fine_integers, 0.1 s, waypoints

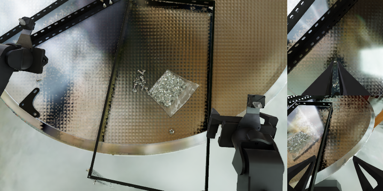R 449 -232 51, 79 0 -62, -1 -100 -2, 99. L 605 308 26, 47 -8 -88, -18 -98 0, 11. Camera 264 -45 607, 38 7 -92, 6 -100 -5
44863,-23221,5094,-28122,320,-13705,9943,60505,30833,2600,29918,-2713,7640,1111

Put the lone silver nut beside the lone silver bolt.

44863,-23221,5094,-28122,320,-13705,9941,60796,31073,2607,29895,-2627,7772,0
